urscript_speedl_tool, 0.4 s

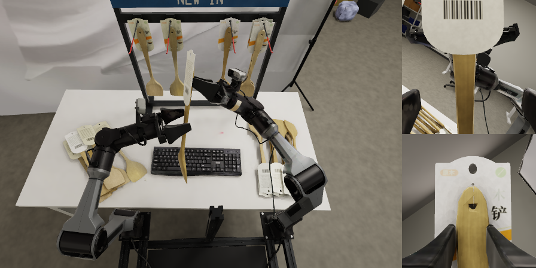R -18 444 434, -84 -55 4, -29 51 81, 27. L -51 530 365, 95 -6 29, 23 -49 -84, 99. Camera 1016, 0 86 51, 100 0 0

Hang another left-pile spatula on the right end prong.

speedl(in_tool([0.002, 0.036, -0.034, -0.20, 0.07, -0.20]), a=5) # right
rq_move(255) # right
speedl(in_tool([0.002, -0.051, -0.037, 0.25, 0.05, -0.06]), a=5) # left
rq_move(0) # left
